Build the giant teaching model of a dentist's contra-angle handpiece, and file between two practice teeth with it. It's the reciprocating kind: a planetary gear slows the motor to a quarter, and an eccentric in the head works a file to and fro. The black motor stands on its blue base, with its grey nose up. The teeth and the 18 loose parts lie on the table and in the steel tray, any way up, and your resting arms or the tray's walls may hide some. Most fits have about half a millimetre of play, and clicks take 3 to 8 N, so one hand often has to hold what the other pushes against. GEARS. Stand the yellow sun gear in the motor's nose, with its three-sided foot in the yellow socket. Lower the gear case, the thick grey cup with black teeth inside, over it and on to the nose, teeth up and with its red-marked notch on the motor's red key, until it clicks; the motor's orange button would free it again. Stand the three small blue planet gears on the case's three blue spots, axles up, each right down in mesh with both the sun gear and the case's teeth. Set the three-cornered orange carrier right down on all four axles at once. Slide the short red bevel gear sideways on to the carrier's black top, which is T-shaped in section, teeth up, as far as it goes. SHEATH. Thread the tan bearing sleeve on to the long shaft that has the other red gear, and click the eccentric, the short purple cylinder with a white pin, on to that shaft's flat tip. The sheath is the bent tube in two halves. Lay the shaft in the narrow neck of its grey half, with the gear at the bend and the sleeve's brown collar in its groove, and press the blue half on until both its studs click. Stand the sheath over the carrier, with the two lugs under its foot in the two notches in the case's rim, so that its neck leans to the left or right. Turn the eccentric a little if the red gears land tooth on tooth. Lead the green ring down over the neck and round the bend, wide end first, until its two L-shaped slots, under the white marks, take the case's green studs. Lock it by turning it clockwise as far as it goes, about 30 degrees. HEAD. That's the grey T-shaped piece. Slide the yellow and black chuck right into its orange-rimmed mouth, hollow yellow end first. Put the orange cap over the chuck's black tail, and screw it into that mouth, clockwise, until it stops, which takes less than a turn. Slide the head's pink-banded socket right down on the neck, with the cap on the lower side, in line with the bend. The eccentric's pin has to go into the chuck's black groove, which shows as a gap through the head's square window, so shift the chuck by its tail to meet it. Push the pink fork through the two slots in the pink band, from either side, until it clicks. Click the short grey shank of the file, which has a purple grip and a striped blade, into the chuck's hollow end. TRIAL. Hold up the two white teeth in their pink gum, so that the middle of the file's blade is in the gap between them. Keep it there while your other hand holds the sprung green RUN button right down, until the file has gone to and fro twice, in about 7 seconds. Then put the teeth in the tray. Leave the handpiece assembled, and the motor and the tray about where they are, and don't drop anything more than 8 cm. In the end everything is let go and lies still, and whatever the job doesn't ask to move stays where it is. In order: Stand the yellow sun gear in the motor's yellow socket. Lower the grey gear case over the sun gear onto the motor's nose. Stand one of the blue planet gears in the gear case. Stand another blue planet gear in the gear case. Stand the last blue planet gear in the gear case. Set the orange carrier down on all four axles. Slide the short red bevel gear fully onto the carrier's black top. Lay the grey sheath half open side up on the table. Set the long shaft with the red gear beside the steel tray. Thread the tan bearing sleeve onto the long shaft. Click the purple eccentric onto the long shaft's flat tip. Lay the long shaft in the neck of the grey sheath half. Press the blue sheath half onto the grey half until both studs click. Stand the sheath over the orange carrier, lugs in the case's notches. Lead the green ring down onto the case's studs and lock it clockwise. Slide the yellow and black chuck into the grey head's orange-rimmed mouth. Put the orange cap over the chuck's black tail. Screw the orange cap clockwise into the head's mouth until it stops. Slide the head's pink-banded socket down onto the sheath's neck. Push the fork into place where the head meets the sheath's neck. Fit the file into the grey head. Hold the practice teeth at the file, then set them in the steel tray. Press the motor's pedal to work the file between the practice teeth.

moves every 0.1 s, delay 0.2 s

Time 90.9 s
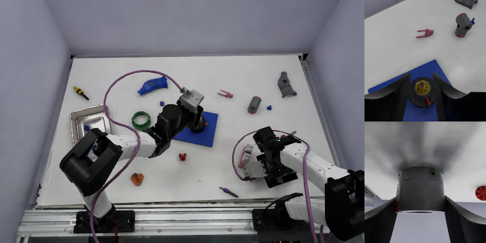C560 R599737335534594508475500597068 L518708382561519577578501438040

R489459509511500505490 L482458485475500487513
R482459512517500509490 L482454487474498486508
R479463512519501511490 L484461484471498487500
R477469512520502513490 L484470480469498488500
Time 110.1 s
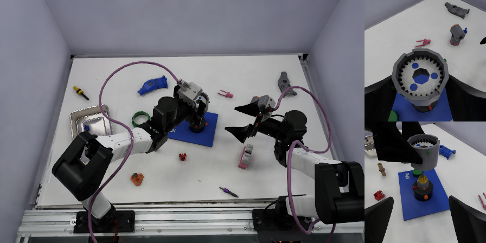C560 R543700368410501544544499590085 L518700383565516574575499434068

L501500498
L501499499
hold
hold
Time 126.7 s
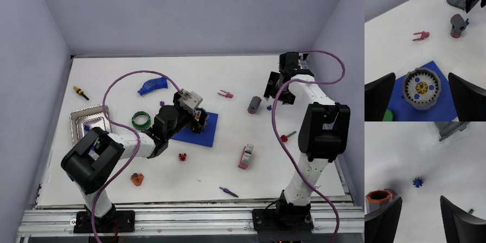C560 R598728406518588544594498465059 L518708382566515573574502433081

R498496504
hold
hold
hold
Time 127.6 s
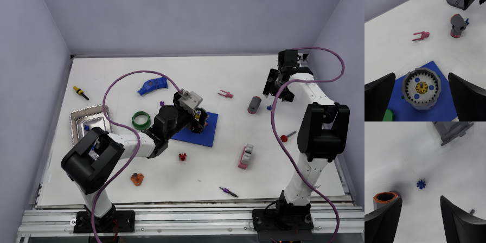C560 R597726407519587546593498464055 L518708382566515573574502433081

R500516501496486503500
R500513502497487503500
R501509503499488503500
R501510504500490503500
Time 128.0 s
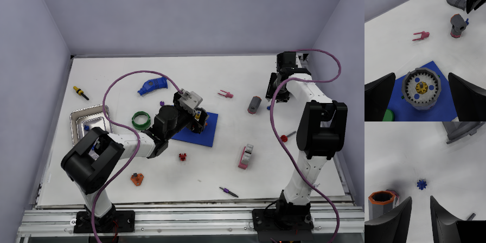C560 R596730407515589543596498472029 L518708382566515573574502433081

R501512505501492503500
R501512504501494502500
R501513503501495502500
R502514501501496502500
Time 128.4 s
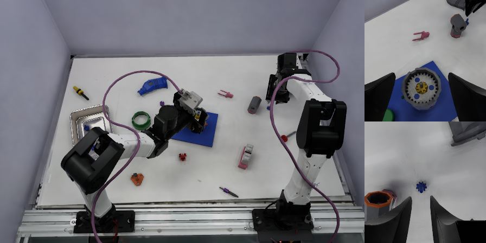C560 R596733407511590542598498478029 L518708382566515573574502433081

R502515499500497502500
R502517497500497502500
R502518496
R502517496
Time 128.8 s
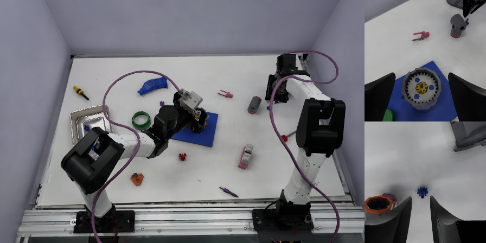C560 R596735409510589544598499479029 L518708382566515573574502433081

R502514497
R502511498
R502509497
R502508497
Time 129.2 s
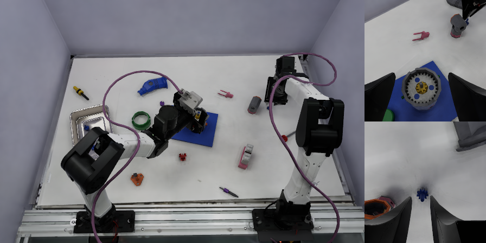C560 R596738409510589544598499480029 L518708382566515573574502433081

R502509496
R502507496
R501504498
hold
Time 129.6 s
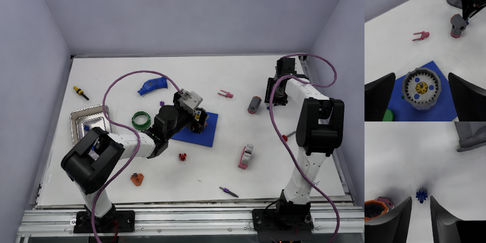C560 R597739408509589544598500481029 L518708382566515573574502433081

hold
hold
hold
hold
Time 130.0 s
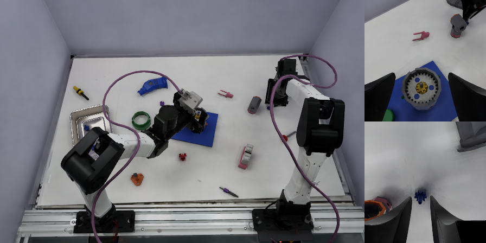C560 R597740408508589544598500482029 L518708382566515573574502433081

R500500499499501499471
R500500499499501499471
R500500499499501500483
R500500499499501500495
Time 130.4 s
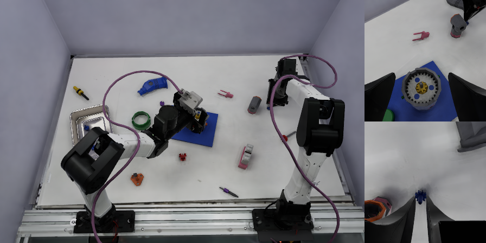C560 R597740408508589544598500482011 L518708382566515573574502433081

R500500499499501500495
R500500499499501500495
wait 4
R500493499 L491499488
R500486499 L483498476500501499500
R500480500 L475498465
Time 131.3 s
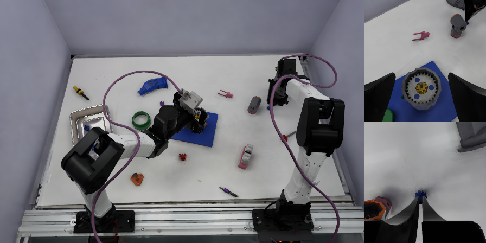C560 R597740408508590544598500482005 L518708382566515573574502433081

R496468502502498500495 L470493458503501497500
R491459501503496499495 L471489458505501494500
R487453500504494499495 L472491461505501494500
R475449496505490500495 L475494466505500494500
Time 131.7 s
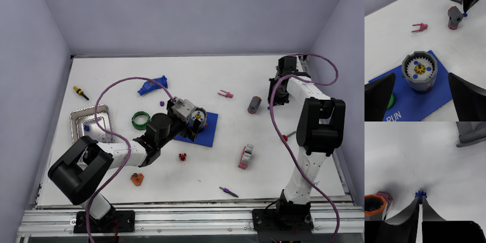C560 R597737407507591540598500482005 L512708373567515573573502432081

R465445494506486500495 L478493471505500494500
R459444493507483500495 L480494473505500493500
R455448492507482500495 L482496477505499494500
R454453491507481501495 L484497480504499494500
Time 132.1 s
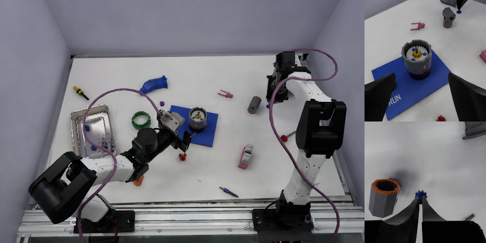C560 R591730404505592539599499487005 L505706363568509573573502431081

R454457488506481501495 L486497483504499494500
R466464493506485501495 L488498488502499496500
R466465493507485502495 L491499492501499497500
R463465493507484502495 L495499494
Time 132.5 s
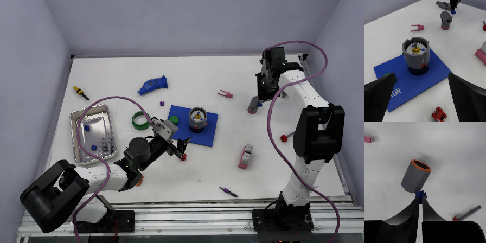C560 R579722401500592539600499503005 L501705358569503573573502431081

R456463490507482502495 L495502495
R463465493508484502495 L495504495
R462465492508484503495 L495504495
R462466491508484503495 L496504496
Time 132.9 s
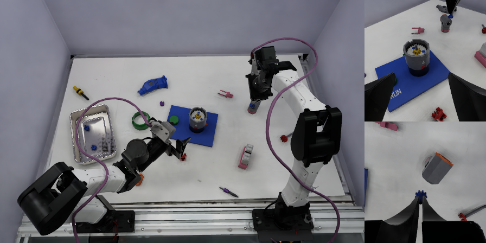C560 R569718398495592538599499515005 L501704357568501573573502432081

R456465489508482503495 L498503497
R462468492508484503495 L499501498
R461467491508483504495
R462468491507483504495
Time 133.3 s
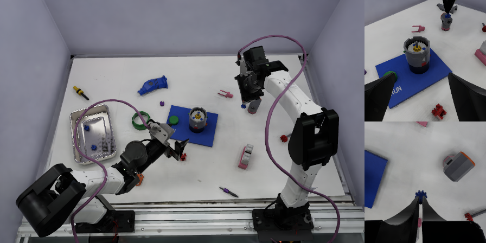C560 R559715394489592538596500528005 L500705356568501573573502432081

R455466489508481504495
R462469491507484504495
R460472489507483504495
R461474488506483504495
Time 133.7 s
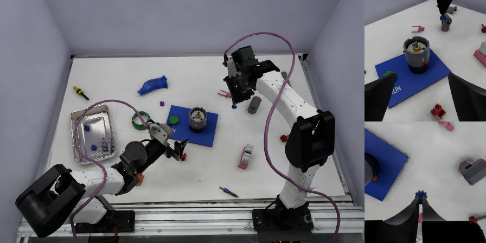C560 R549712391483591537591500541005 L500705356568500573573501432081

R457474488506482504495
R449474485506480504495
R448478485505479504495
R462485489504484503495
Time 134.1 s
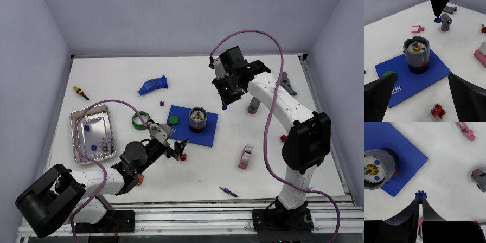C560 R538708388477590536585500553005 L500705356568500573573501432081

R467492491503485503495
R470495491502486503495
R469494492503486503495
R466493492503485504495
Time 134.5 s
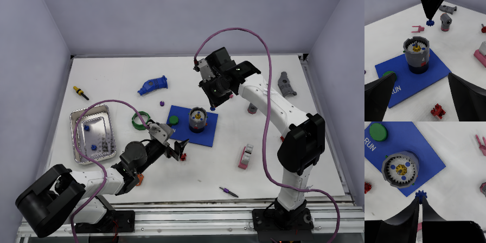C560 R528705384471589535577500564005 L500705356568500573573501432081

R472498493503487504495
R479502496504489504495
R485502498504492504495
R488504500504494503495
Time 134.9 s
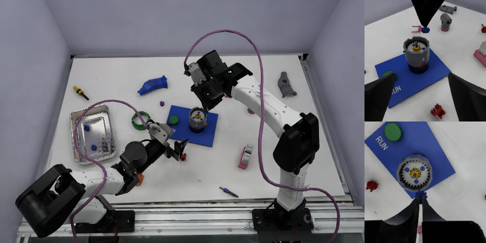C560 R521706381468589531571500571005 L500705356568500573573501432081

R489503500504495504495
R490503501504495504495
R491504500504495504495
R491502501504495504495
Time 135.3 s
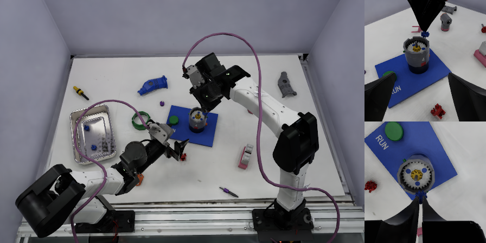C560 R521709381468590531569500572006 L500705356568500573573501432081

R491501501504495505495
R491497502505496505495
R491495502505496505495
R491492502505496505495
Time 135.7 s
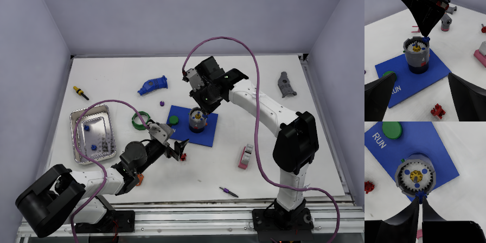C560 R521713381468590530569500572006 L500705356568500573573501432081

R491490502505496505495
R492490501504496505495
R492491501504496504495
R493491500504496504495
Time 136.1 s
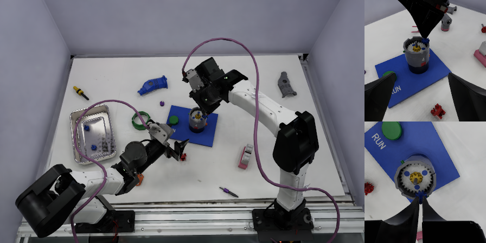C560 R520713381468590530569500573006 L500705356568500573573501432081

R494491500503497503495
R495491499503498503495
R496492499502499502495
R498494499
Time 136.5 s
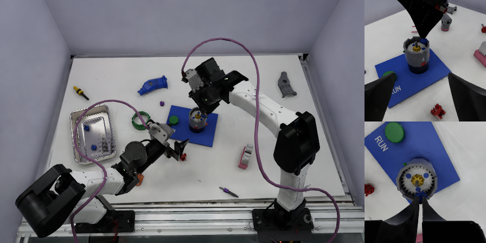C560 R519713381465588531567500574006 L500705356568500573573501432081

R500497500
hold
hold
hold
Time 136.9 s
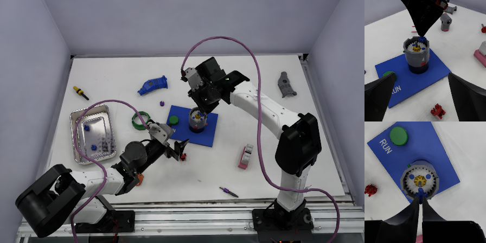C560 R518711381463587532566500575006 L500705356568500573573501432081

R500502499
R498504498499499500495
R498504498
R498504498
R499506498
R499508499
R499509499
R499510500
R499510500
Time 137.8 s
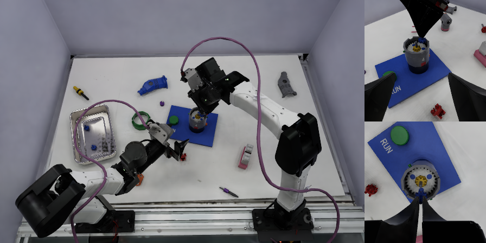C560 R518711381463587532566501575006 L500705356568500573573501432081

R499510500
R500509500
R502508500
R502506500
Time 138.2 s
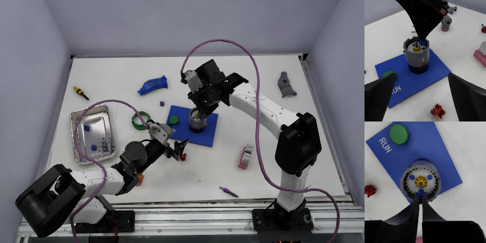C560 R518713380463587531566501575006 L500705356568501573573501432081

R502504501
R501501502
R501501502
R502501501
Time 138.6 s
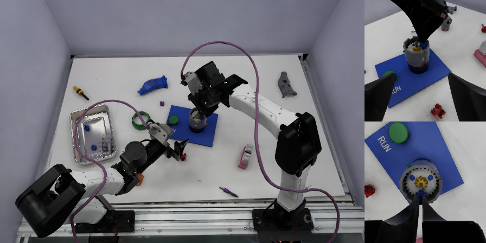C560 R518715380463588531565501576006 L500705356568501573573501432081

R502501501
R502501501
R502500501
R501499501
R502499501
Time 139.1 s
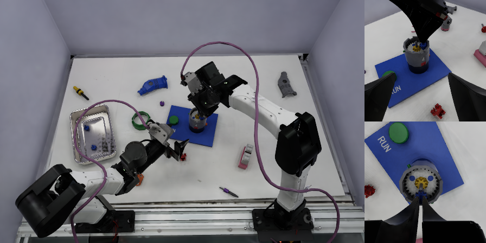C560 R518715380463588531565501576006 L500705356568501573573501432081

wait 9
R500502500
R500503500
R500504500
R500504501
R500504501
R499505501
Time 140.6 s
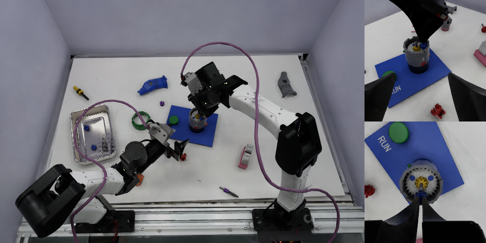C560 R518716380463588531565501576006 L500705356568501573573501432081

R499504501
R499503501
R500502501
hold
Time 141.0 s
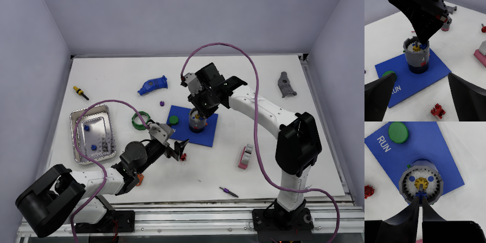C560 R518716380463587531565501576006 L500705356568501573573501432081

hold
R499504501
R500506500
R500506500
R500504500
R500503500
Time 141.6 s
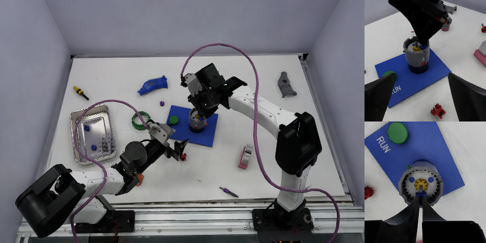C560 R518717380462587531565501576006 L500705356568501573573501432081

R500503500
R500503500
R500503500
R500503500
R500503500
R500503500
R500503500
R500503500
R500503500
R500503500
R500503499499501500515
R500503499499501500515
R500503499499501500514
hold
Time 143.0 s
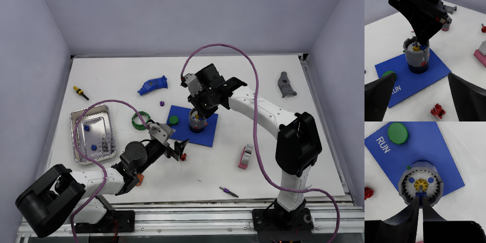C560 R518718380462587531565501576012 L500705356568501573573501432081

R499492500
R498483499
R498469499
R498457499
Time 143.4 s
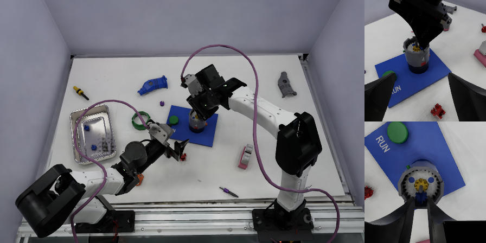C560 R518718380462587531565501576020 L500705356568501573573501432081

R501465499
R503482495
R505497492496500497500
R505500493496500497500
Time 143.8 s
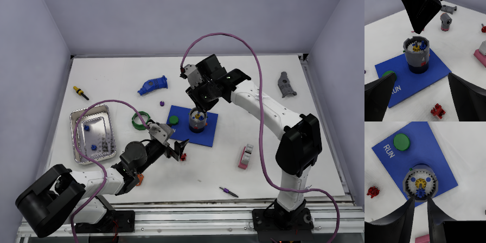C560 R517707382460585534565500576020 L500705356568501573573501432081

R503499496
R501497497
R500497499
R500497499
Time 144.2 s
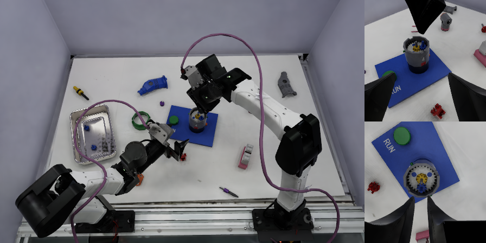C560 R518708380462587531565501576020 L500705356568501573573501432081

hold
hold
hold
hold
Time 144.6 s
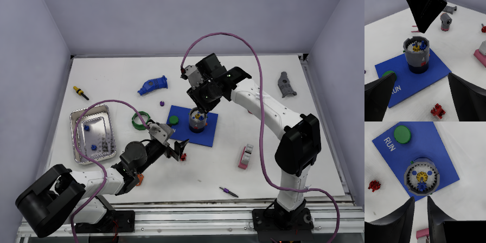C560 R518707380463588531565501576020 L500705356568501573573501432081

hold
L485504502497497504477
L471507503494494509477
L464508504494493511483
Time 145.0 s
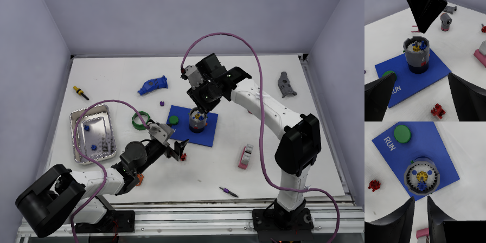C560 R518707380463588530565501576020 L500705356568501573573501432078

L458513504491492514500
L457524503487492517500
L463527502486494517500
L462522502486493516500
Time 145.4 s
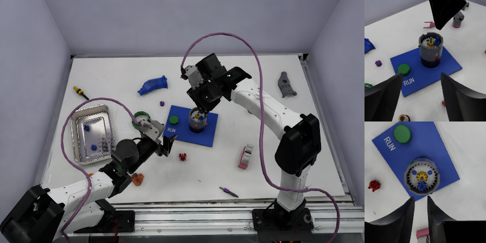C560 R518707380463588530565501576020 L489704357561507579579503438059

L462516502486493515500
L466509503488494512500
L463507502488493512500
L462509501486493512500
